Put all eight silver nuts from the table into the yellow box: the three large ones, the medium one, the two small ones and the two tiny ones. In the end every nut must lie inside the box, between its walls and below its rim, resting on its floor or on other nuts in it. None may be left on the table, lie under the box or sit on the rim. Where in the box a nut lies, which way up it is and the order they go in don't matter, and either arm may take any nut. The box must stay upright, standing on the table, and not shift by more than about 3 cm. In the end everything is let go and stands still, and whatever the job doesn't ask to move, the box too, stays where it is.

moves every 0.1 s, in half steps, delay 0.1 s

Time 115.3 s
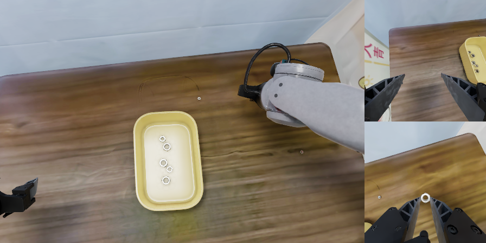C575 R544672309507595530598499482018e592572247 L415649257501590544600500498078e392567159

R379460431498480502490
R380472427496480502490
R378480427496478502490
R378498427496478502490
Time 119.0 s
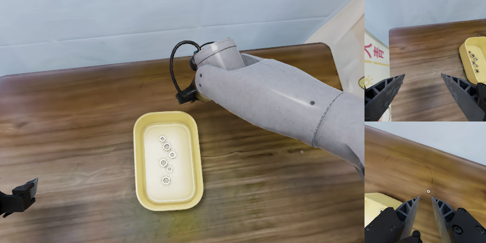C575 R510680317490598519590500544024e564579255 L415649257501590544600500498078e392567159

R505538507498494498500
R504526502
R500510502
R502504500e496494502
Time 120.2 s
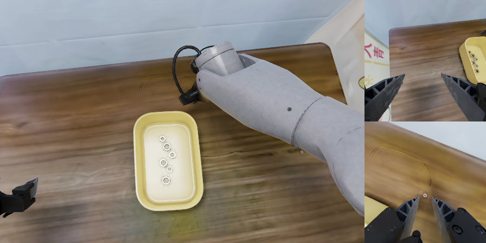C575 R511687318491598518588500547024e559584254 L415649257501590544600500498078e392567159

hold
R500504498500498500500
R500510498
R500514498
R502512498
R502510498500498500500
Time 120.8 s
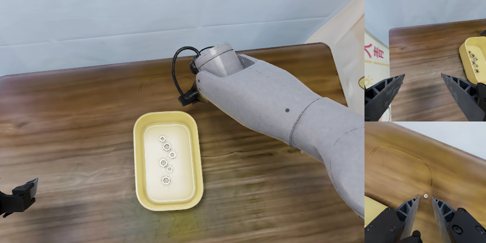C575 R510689318490598518588500548024e558584254 L415649257501590544600500498078e392567159

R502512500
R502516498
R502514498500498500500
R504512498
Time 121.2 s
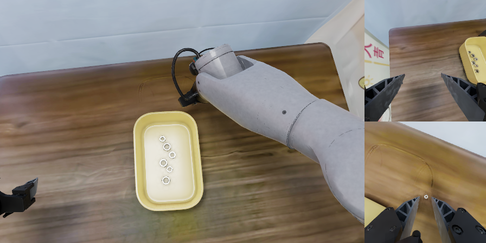C575 R510690318489598517587501549024e557585254 L415649257501590544600500498078e392567159

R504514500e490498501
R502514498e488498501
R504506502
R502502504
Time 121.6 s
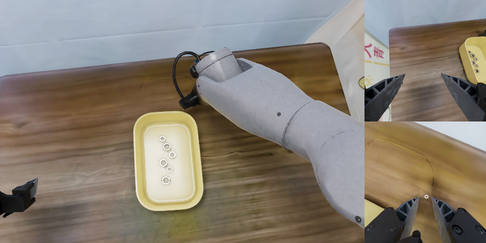C575 R510692317489598517587501550024e556586254 L415649257501590544600500498078e392567159

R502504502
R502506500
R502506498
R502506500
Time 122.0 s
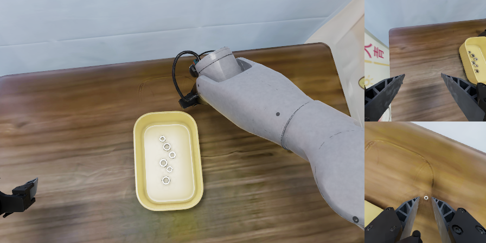C575 R510692318489598518587501550024e555586254 L415649257501590544600500498078e392567159

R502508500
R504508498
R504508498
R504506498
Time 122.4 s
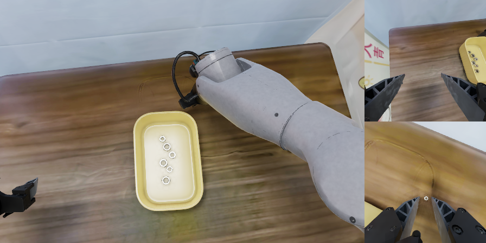C575 R510693318489598518587501550024e555586253 L415649257501590544600500498078e392567159

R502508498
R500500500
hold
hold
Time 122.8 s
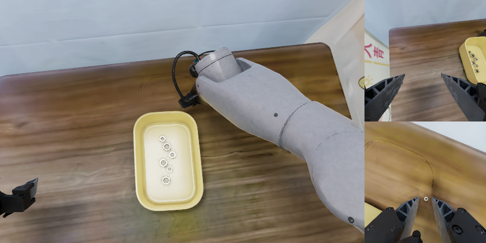C575 R510693318489598518587501550024e555586253 L415649257501590544600500498078e392567159

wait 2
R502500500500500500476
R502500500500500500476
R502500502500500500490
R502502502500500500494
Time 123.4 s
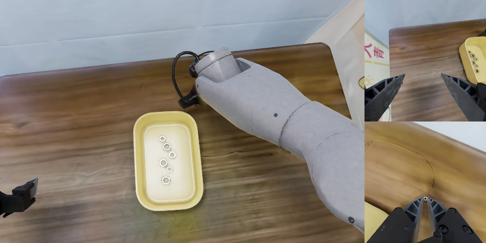C575 R510693318489598518587501550006e555586253 L415649257501590544600500498078e392567159

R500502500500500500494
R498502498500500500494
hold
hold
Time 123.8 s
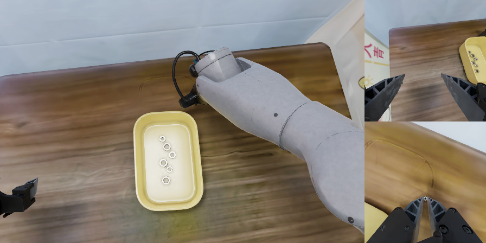C575 R510693318490598518587500550006e555586254 L415649257501590544600500498078e392567159

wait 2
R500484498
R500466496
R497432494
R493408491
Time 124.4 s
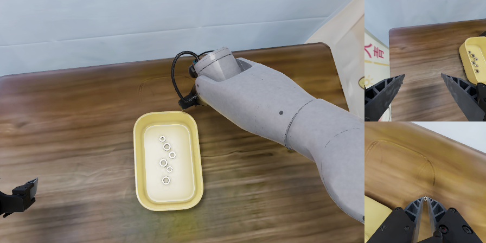C575 R510688316490598517587500549006e559581254 L415649257501590544600500498078e392567159

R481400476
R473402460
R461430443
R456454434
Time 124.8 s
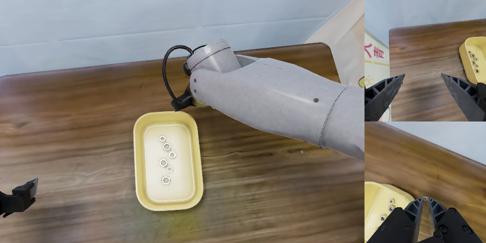C575 R504670308490598518587500549006e565570256 L415649257501590544600500498078e392567159

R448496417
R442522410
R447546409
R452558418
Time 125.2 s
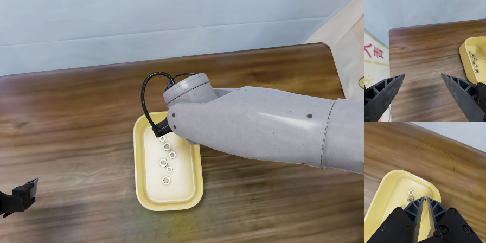C575 R495672293489598519587500548006e564568256 L415649257501590544600500498078e392567159

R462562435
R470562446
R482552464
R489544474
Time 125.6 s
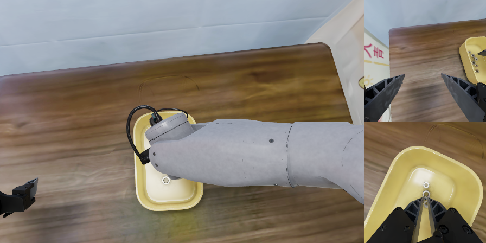C575 R487684281489598518587501549006e558576256 L415649257501590544600500498078e392567159

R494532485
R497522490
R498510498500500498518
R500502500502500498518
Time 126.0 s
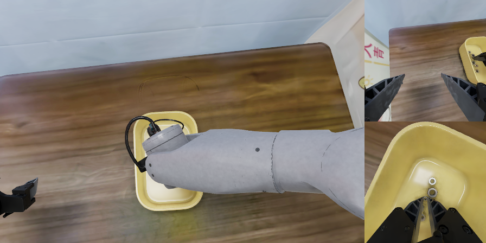C575 R486690278489598518587500549010e555580255 L415649257501590544600500498078e392567159

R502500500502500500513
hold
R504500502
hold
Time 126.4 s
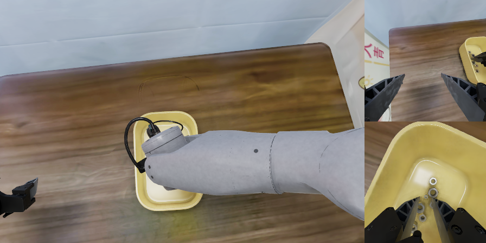C575 R486690278489598518587500549023e555579255 L415649257501590544600500498078e392567159

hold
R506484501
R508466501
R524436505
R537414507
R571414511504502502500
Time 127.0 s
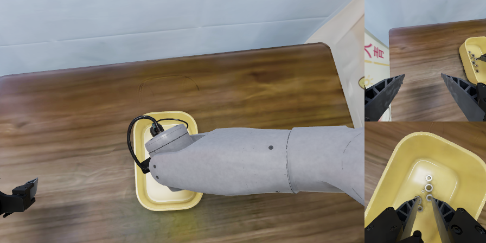C575 R490682277490598518587500550023e561574255 L415649257501590544600500498078e392567159

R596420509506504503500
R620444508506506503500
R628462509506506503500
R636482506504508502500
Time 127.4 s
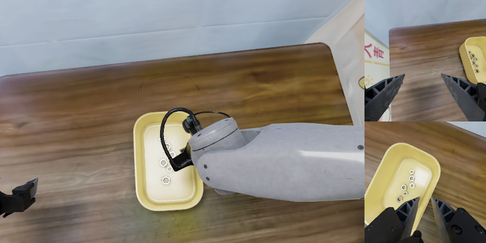C575 R513668278489597522588499548023e584563250 L415649257501590544600500498078e392567159

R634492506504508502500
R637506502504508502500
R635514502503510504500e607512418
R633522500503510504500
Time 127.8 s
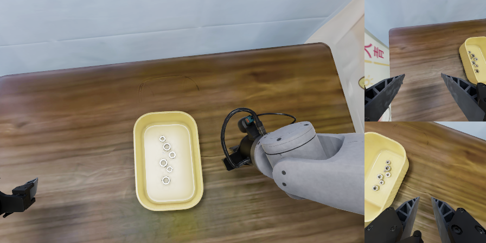C575 R539669280487596526589499546023e605561238 L415649257501590544600500498078e392567159

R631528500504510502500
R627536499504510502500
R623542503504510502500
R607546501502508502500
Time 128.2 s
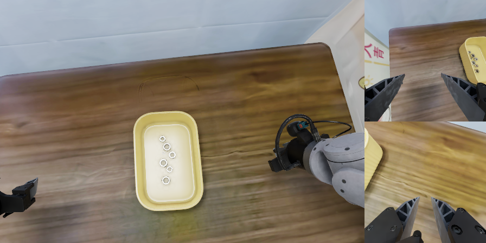C575 R564676280487595530591500542023e619565223 L415649257501590544600500498078e392567159

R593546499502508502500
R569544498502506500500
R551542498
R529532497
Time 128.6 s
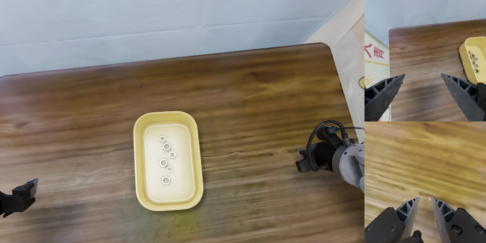C575 R579684280486594532592500539023e622567218 L415649257501590544600500498078e392567159

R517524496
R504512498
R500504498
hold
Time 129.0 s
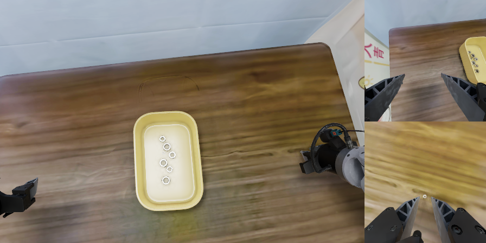C575 R581687280487594531592500539023e622568219 L415649257501590544600500498078e392567159

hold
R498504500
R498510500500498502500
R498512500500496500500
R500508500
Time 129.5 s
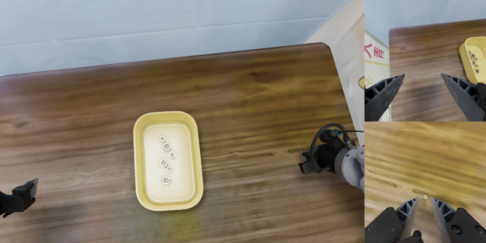C575 R581689280486594531592500540023e621568220 L415649257501590544600500498078e392567159

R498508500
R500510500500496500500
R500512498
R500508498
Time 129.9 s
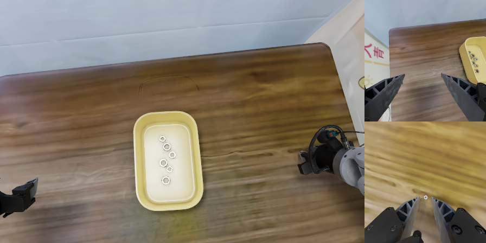C575 R581690280486594531591500542023e620569221 L415649257501590544600500498078e392567159

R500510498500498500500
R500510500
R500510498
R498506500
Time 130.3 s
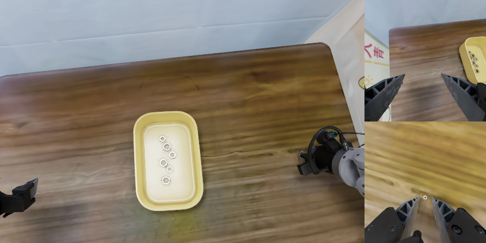C575 R581692280485594531591500543023e620569222 L415649257501590544600500498078e392567159

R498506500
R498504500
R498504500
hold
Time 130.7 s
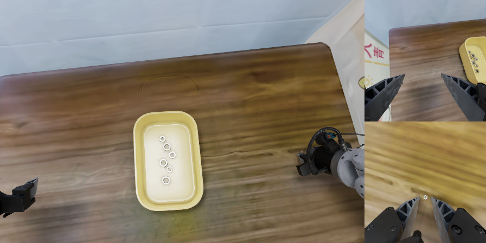C575 R581693280486594531591500543023e619570223 L415649257501590544600500498078e392567159

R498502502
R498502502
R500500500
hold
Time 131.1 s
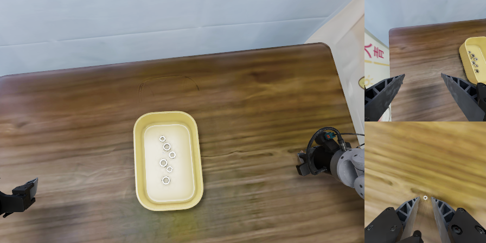C575 R581693280485594531590500543023e619570223 L415649257501590544600500498078e392567159

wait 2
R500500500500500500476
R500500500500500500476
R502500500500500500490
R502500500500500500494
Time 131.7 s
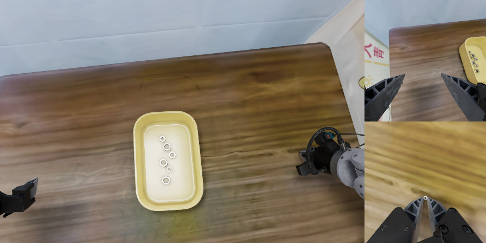C575 R580693280485594531590500543006e619569222 L415649257501590544600500498078e392567159

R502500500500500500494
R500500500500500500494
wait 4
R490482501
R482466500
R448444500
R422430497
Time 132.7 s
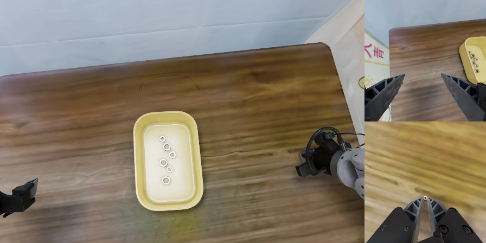C575 R578689279486594530591500542006e620568222 L415649257501590544600500498078e392567159

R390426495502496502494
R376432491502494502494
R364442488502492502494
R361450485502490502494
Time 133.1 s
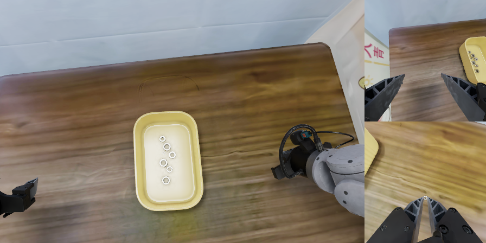C575 R555675276486594530591500542006e616565227 L415649257501590544600500498078e392567159

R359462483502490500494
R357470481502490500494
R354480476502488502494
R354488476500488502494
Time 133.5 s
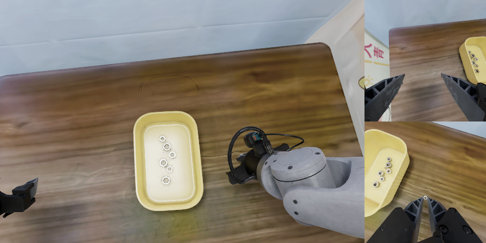C575 R531669273485594531589500545006e604564239 L415649257501590544600500498078e392567159

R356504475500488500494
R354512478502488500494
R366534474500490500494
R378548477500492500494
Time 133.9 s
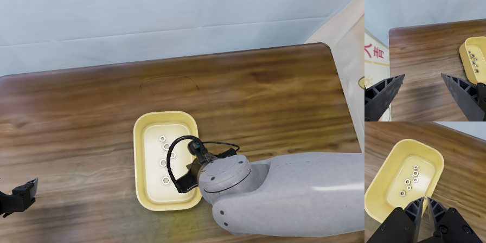C575 R500671270483594530586499551006e580570252 L415649257501590544600500498078e392567159

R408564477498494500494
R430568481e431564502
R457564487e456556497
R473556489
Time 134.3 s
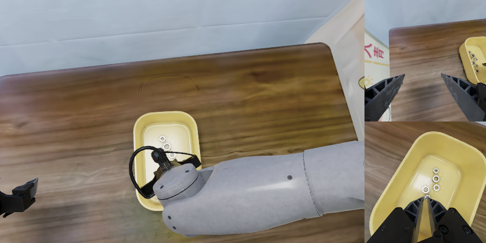C575 R486684267482594529585499553006e565579255 L415649257501590544600500498078e392567159

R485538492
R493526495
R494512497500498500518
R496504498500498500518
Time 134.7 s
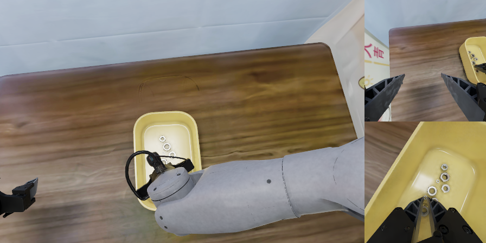C575 R485689267482594529585500553008e561584254 L415649257501590544600500498078e392567159

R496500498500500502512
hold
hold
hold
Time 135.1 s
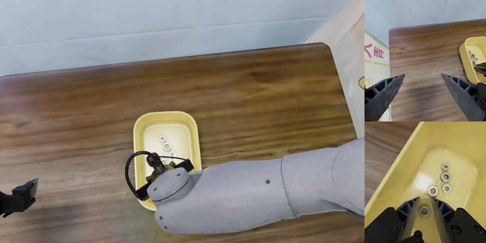C575 R484689266482594529585500553023e562584254 L415649257501590544600500498078e392567159

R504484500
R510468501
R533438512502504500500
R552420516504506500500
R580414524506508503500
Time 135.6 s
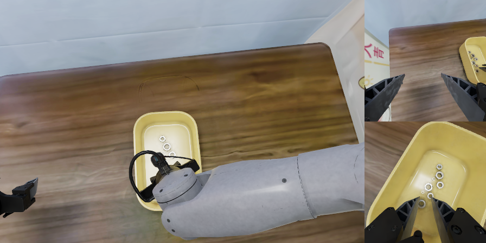C575 R489682266482594529585500552023e567579254 L415649257501590544600500498078e392567159

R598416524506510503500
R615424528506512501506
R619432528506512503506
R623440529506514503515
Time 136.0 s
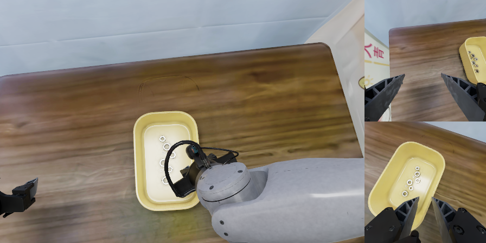C575 R511665270483593533588500547028e591567247 L415649257501590544600500498078e392567159

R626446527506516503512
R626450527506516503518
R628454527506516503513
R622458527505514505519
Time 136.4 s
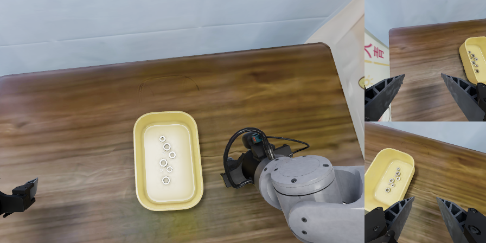C575 R536655275485591538592499540052e612562230 L415649257501590544600500498078e392567159

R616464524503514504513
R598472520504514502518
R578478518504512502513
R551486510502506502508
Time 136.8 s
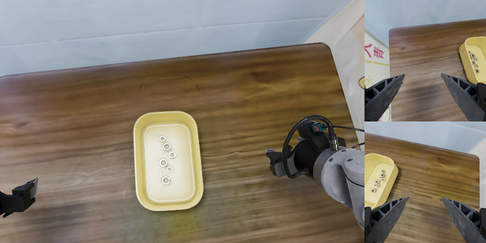C575 R554650278486590540594499534073e625565212 L415649257501590544600500498078e392567159

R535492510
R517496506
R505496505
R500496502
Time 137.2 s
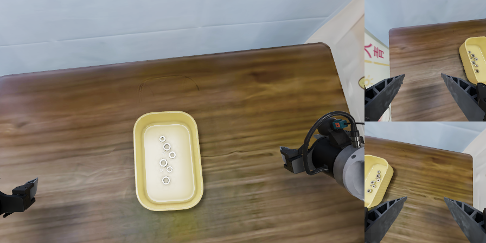C575 R560649279486590541595500532077e627567205 L415649257501590544600500498078e392567159

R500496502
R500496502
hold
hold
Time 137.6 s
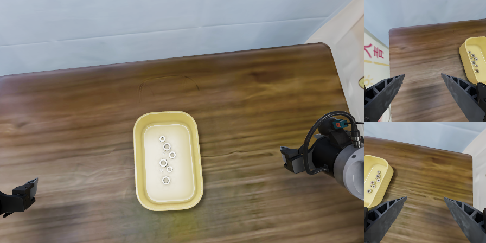C575 R560649279486590541595500532077e627567205 L415649257501590544600500498078e392567159

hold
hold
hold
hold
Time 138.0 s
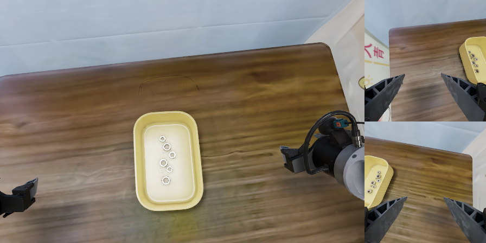C575 R560649279486590541595500532077e627567205 L415649257501590544600500498078e392567159

hold
hold
hold
hold
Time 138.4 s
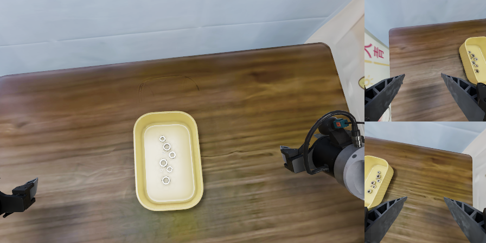C575 R560649279486590541595500532077e627567205 L415649257501590544600500498078e392567159

done
